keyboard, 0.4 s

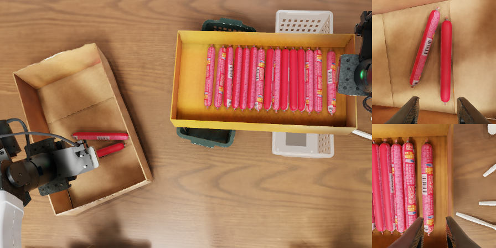R 256 677 237, 2 94 33, 100 1 -8, 20. L -309 745 98, 19 92 34, 29 28 -92, 33. Camera 875, -9 97 22, 100 9 0

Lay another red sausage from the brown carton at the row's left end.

R> x1 L> d11 f43 w14 k6 e1 l4
